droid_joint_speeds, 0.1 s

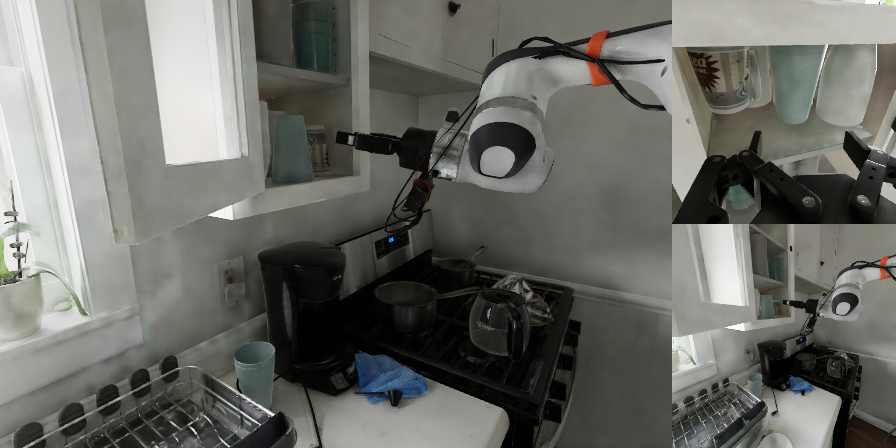R joints -18 -28 23 -124 139 149 -128, 607 135 595, 88 43 19, -44 90 0, 88. Camera 90 624 584, 73 -65 -22, -67 -74 -2

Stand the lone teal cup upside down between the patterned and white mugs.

[-0.01, -0.01, 0.00, 0.00, -0.01, 0.01, 0.02, 0.00]
